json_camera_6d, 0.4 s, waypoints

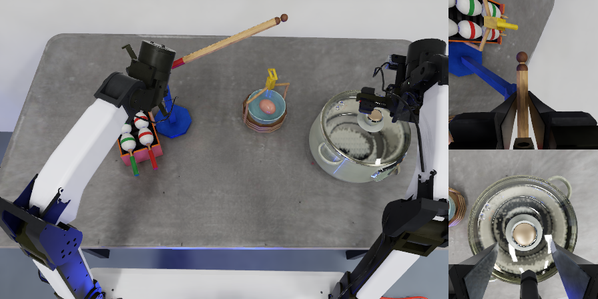R 379 -87 759, 5 16 99, 98 20 -8, 71. L -178 -173 734, -21 -38 90, -39 -81 -43, 15. Camera 852, 2 -45 -89
{"right": {"position": [0.379, -0.087, 0.759], "rotation": [0.214, -0.965, 0.150, 0.976, 0.204, -0.080], "gripper": 0.071}, "left": {"position": [-0.178, -0.173, 0.734], "rotation": [-0.896, 0.444, -0.019, -0.394, -0.813, -0.428], "gripper": 0.015}}

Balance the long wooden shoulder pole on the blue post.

{"right": {"position": [0.380, -0.087, 0.760], "rotation": [0.214, -0.965, 0.152, 0.976, 0.203, -0.085], "gripper": 0.072}, "left": {"position": [-0.200, -0.182, 0.755], "rotation": [-0.768, 0.640, -0.011, -0.583, -0.707, -0.401], "gripper": 0.000}}
